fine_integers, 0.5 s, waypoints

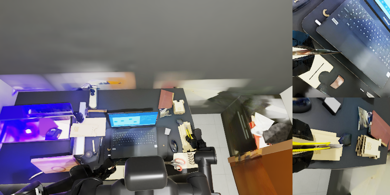R 376 -361 76, 57 11 -82, 20 -98 1, 26. L 163 226 94, 31 -32 -90, -72 -70 0, 12. Camera 57 -10 1467, 43 -1 -90, -3 -100 0
37559,-36058,7641,-29289,-2998,-9364,2558,16323,22605,9415,26730,-11249,6176,1249

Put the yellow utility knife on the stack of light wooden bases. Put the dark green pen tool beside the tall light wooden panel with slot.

37514,-36667,3158,-29295,-2551,-9363,972,12525,24922,5151,24107,-15365,5249,0
